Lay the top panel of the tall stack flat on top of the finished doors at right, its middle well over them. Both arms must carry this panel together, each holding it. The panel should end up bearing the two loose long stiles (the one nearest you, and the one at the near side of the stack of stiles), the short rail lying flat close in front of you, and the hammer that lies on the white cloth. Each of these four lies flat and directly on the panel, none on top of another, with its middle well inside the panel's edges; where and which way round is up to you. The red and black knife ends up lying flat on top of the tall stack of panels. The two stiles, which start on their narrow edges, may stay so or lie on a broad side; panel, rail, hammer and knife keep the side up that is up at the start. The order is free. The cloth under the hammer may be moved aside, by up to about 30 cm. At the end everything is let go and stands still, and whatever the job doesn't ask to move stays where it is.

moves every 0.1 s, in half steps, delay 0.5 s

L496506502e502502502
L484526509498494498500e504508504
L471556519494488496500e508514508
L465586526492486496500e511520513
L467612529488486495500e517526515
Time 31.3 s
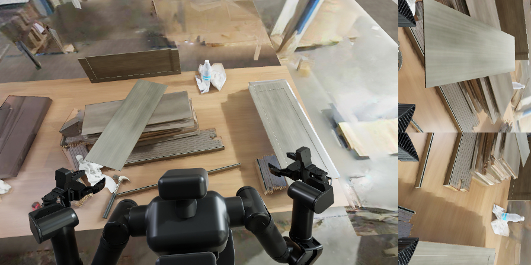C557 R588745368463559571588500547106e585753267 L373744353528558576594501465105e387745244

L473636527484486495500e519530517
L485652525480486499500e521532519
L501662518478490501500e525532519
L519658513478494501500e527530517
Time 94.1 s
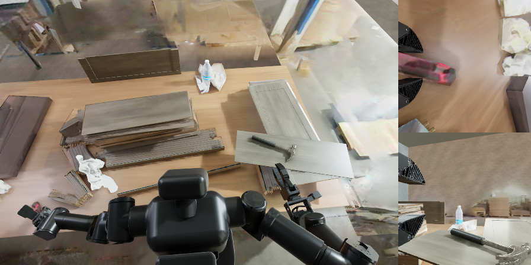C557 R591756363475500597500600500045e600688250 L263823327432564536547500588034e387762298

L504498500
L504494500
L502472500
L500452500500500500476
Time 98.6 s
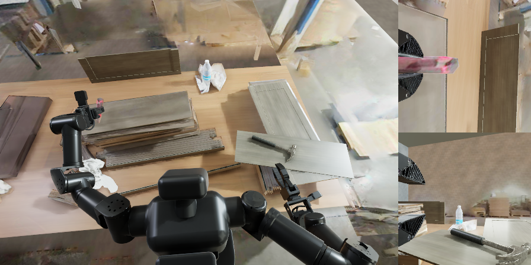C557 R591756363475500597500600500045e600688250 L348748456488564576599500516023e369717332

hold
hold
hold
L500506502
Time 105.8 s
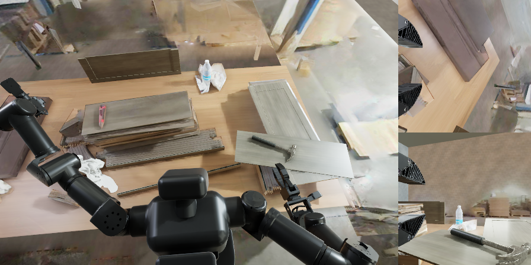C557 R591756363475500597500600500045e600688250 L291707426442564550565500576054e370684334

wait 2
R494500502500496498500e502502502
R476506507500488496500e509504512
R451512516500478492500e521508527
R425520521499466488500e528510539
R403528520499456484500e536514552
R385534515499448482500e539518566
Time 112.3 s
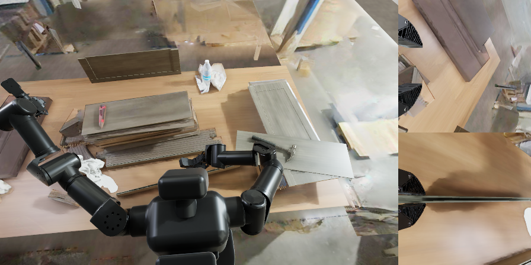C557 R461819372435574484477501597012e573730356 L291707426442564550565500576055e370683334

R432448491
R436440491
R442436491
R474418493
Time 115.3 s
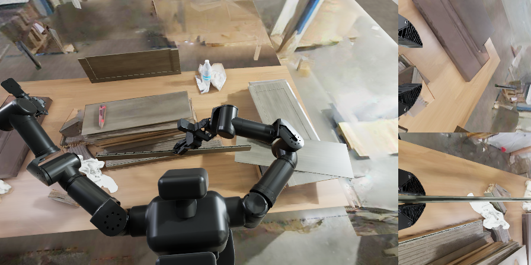C557 R469745387427568495501509600012e588700354 L291707426442564550565500576055e370683334

R720554554492550498490e539496424
R795556539494564498490e544488400
R755550529494554494490e536488417
R751540489496550492490e526482419
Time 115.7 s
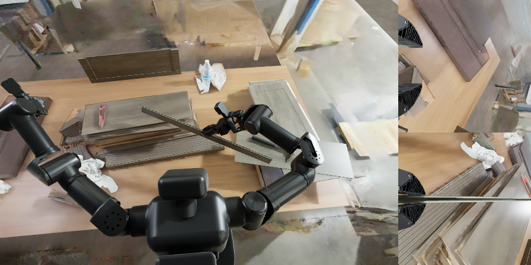C557 R508754417427564522544520588012e602703339 L291707426442564550565500576055e370683334

R796526457499558488490e524472403
R760526459497550486490e518476421
R729508436499542486490e509474430
R744490411501544484490e505464424
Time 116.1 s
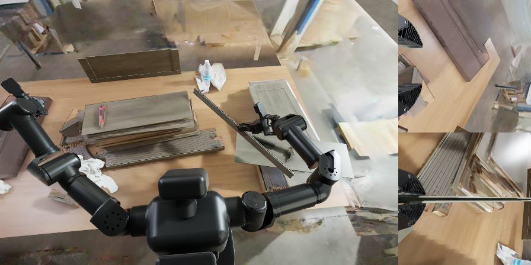C557 R565767429445569548578522558012e612701319 L291707426442564550565500576055e370683334

R714492419499540484490e503470436
R670482417499530486490e498472448
R658472411501528484490e496472450
R683464392499534480490e494468444
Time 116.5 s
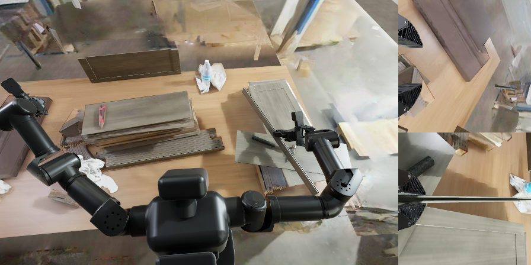C557 R608770422465571561592517534012e616697304 L291707426442564550565500576055e370683334

R605476431501520488490e495480468
R535492476500506496490e498492490
R508500494
hold
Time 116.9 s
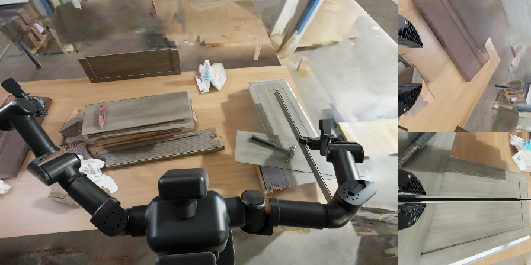C557 R645768406487574566599507511012e616693295 L291707426442564550565500576055e370683334

hold
hold
hold
hold
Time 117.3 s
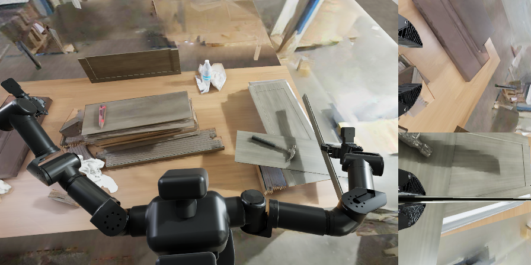C557 R664764395501574567600500498012e615689288 L291707426442564550565500576055e370683334

hold
R500506500
R500512500
R500524498
R500530498
R500522498
R500522500
R502526500
R500524498
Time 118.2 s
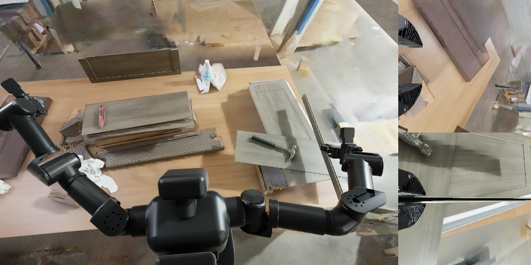C557 R665765395501574567600500499012e615689288 L291707426442564550565500576055e370683334

R500522498
R500524500
R498522500
R500524498
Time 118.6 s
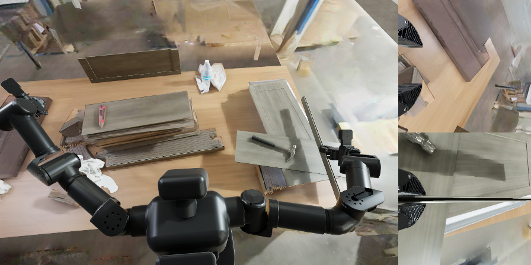C557 R665770395501574567600500499012e616690290 L291707426442564550565500576055e370683334

R502526498
R500522498
R500522498
R502526500
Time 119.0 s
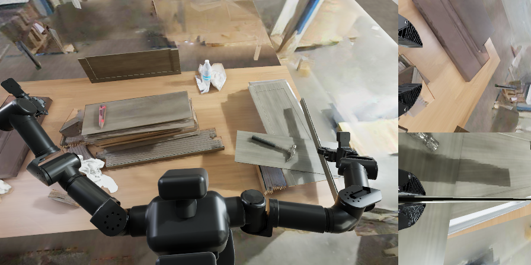C557 R664774395501574567600500499012e616691291 L291707426442564550565500576055e370683334

R500524498
R500518498
R502514500
R500514498
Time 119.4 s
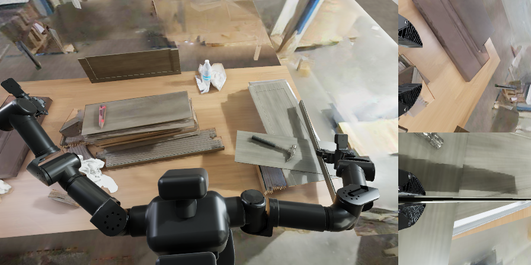C557 R664778395501574567600500499012e616693292 L291707426442564550565500576055e370683334

R500510498
R500508498500500502525
R500508496500500502525
R500508496498500500522
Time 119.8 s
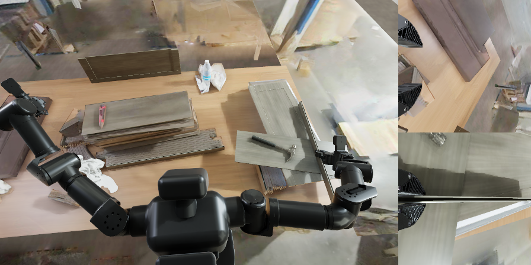C557 R665782395501574567600500499012e616694293 L291707426442564550565500576055e370683334

R500506496498502500510
R498504498
R496504498
R498502498
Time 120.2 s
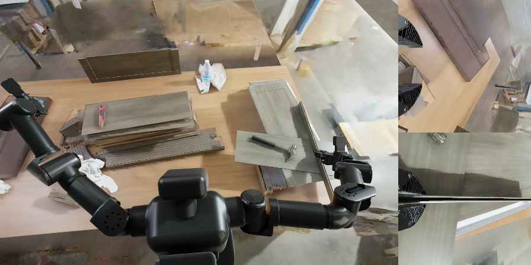C557 R665783395501574568600500499027e616694294 L291707426442564550565500576055e370683334

R498502498
R498492492
R499482488
R499462482
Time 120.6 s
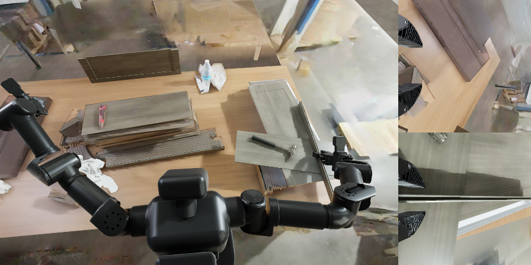C557 R665783395501574567600500498036e616694293 L291707426442564550565500576055e370683334

R495450480
R473442473500490500509
R449442468500482500509
R430442461500476500515
R416444456500470500511
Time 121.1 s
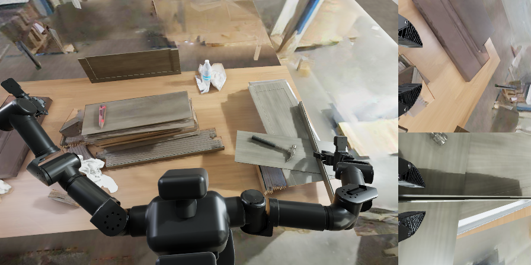C557 R665779393501574567600500498036e616692290 L291707426442564550565500576055e370683334

R412444456500468500515
R412444456500470500510
R412442456500470500514
R410442456500470500510
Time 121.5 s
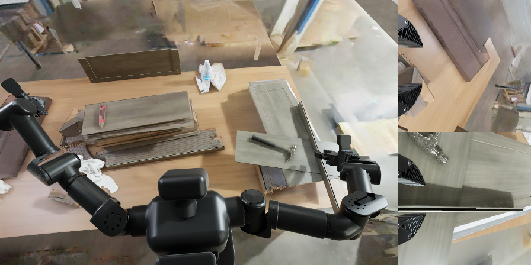C557 R656767387494574567600500509046e614685281 L291707426442564550565500576055e370683334

R412442456500470500515
R412442456498470500510
R414442456498470500514
R412442456500470500510
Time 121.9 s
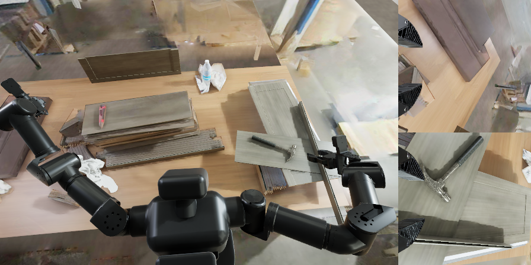C557 R641757379481574565596500528059e609679271 L291707426442564550565500576055e370683334

R412442456500470500515
R412442456500470500511
R431454467500476498507
R449466476502482498500
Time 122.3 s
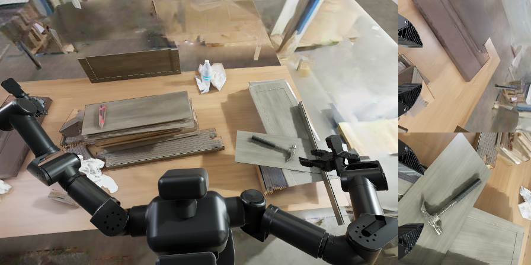C557 R621743369466574558586500550075e602671261 L291707426442564550565500576055e370683334

R473484487500490500500
R490496496
hold
hold
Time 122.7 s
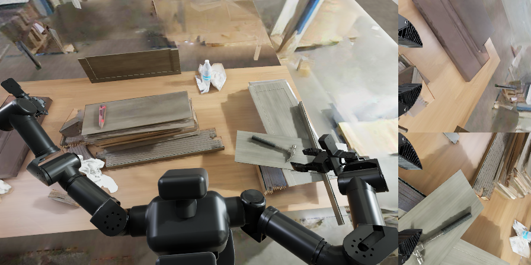C557 R605732361455574550575500567090e596667255 L291707426442564550565500576055e370683334

R498502498
R498502498
hold
hold
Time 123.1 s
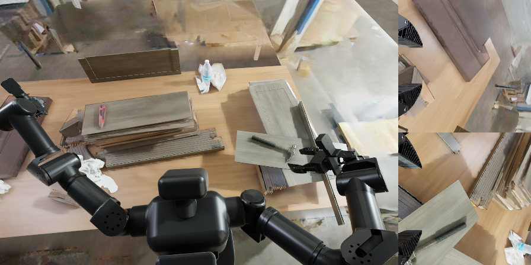C557 R602729359453574548572500570090e594666253 L291707426442564550565500576055e370683334

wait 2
R496506500e502502500
R490518504498494500500e510506508
R480534509496484500500e523514521
R467550513494476498500e537520534
R457564514492470498500e544526546
R443576516490460498500e549534558
R431588515490454498500e555542572
R423596511490448498500e552550582
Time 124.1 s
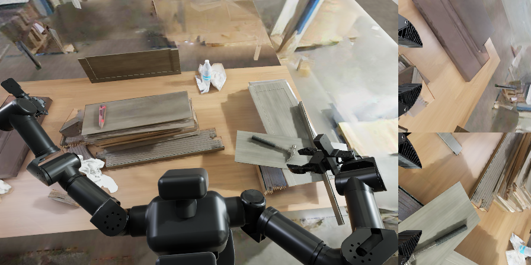C557 R599733360451575544568501573090e597668256 L291707426442564550565500576055e370683334

R414602504490442498500e550556592
R404604500490438498500e546564602
R398606494492434496500e535570610
R392606487494430496500e525576617
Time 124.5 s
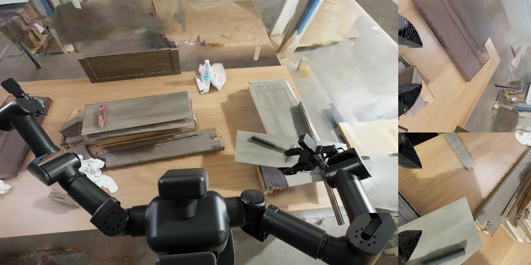C557 R591746362445579528550504587090e604673264 L291707426442564550565500576055e370683334

R387602481496426496500e511580623
R385598475498424496500e499582624
R385592471502422498500e483584623
R389586469506422498500e469582619
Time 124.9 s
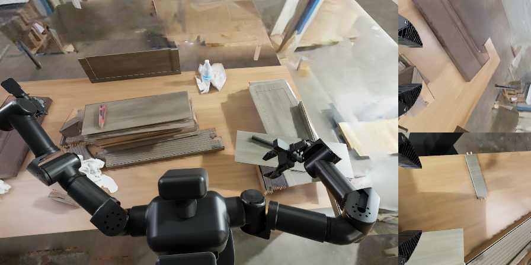C557 R571769362443582494504510599090e614686286 L291707426442564550565500576055e370683334

R391580467508422498500e455582614
R393572465510424498500e443580608
R395564465512426499500e434574599
R401556468514430501500e428566587
